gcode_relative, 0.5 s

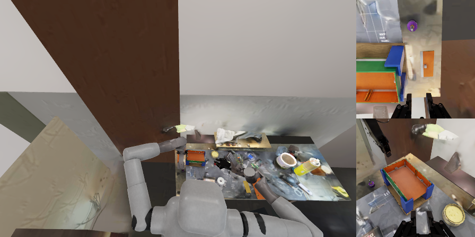R 408 -199 159, 56 66 -50, 77 -64 1, 19. L 478 65 121, 21 -2 -98, 3 100 -2, 25. Camera -63 66 1197, 65 3 -76, 4 -100 -1

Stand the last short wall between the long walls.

T1 G91 G1 X0.0 Y0.0 Z0.0 A0.0 B0.0 C0.0 S19.7
T2 G91 G1 X1.8 Y22.8 Z-62.7 A0.9 B10.2 C2.4 S49.7
